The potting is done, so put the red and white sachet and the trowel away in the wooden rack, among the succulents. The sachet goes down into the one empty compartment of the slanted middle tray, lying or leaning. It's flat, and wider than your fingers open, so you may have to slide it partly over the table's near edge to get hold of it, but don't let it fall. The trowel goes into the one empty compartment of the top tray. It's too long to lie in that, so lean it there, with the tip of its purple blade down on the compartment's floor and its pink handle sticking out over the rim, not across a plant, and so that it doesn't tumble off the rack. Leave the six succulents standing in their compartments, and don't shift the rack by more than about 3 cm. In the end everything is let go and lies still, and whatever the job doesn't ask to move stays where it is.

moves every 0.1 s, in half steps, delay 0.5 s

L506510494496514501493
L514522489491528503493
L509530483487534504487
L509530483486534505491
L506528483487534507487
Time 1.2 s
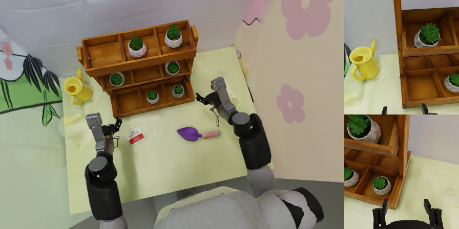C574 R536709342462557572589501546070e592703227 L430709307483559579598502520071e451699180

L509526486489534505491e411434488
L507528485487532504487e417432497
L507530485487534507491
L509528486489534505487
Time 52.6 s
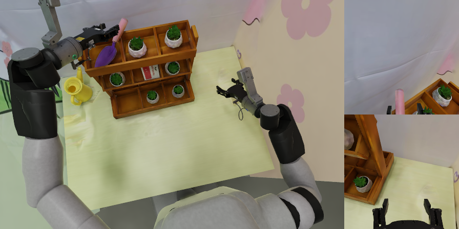C574 R558700346462557572589501546070e620689233 L449632364547541578588473461053e416639239

L490494487
L490494487e488482481
L492496486e485478478
L485496487
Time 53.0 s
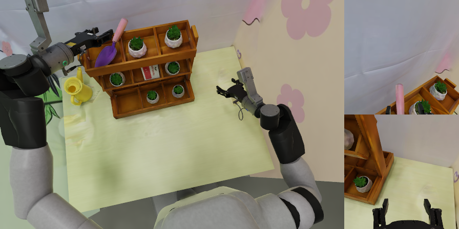C574 R558700346462557572589501546070e620689233 L446629358547541578588473461056e411637233

L492496491
L497496497
hold
hold
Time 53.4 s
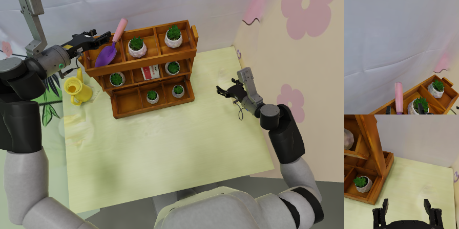C574 R558700346462557572589501546070e620689233 L445628355548541578588472460056e410636231

hold
hold
hold
hold
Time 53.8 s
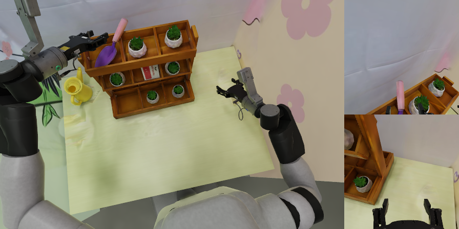C574 R558700346462557572589501546070e620689233 L443628354547541578588473461056e408634229

hold
hold
hold
hold
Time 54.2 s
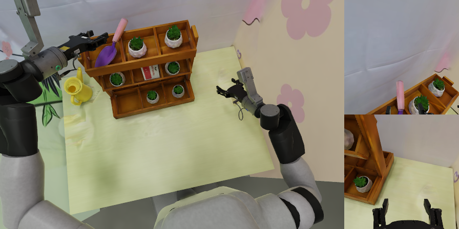C574 R558700346462557572589501546070e620689233 L443628354547541578588473461056e408634229

hold
hold
hold
hold
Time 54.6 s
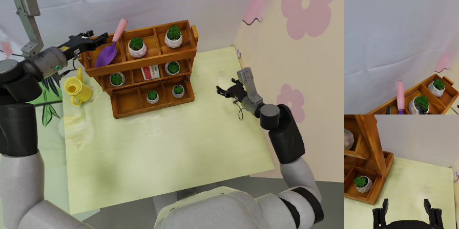C574 R558700346462557572589501546070e620689233 L443628354547541578588473461056e408634229

done
